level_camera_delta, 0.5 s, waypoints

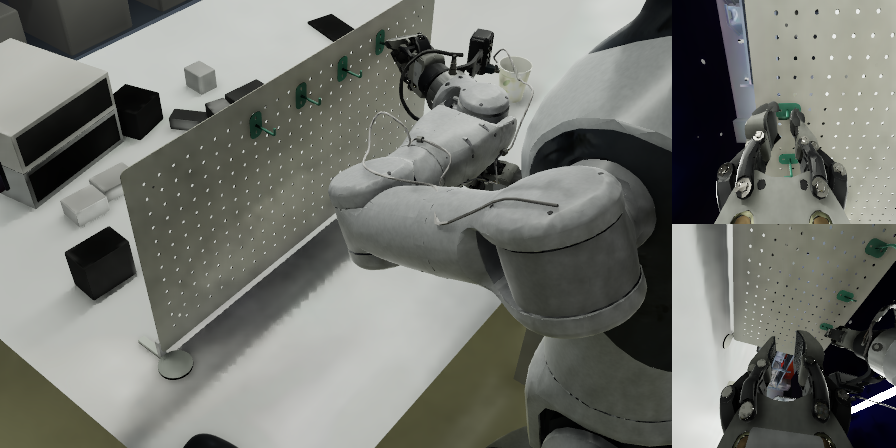R 201 818 1038, -84 7 53, -21 -95 -22, 25. L 107 660 1166, -43 0 90, 0 100 0, 14. Camera 989, 0 67 74, 100 0 0

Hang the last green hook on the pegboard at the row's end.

R500500500500500500501 L498504501500500499486
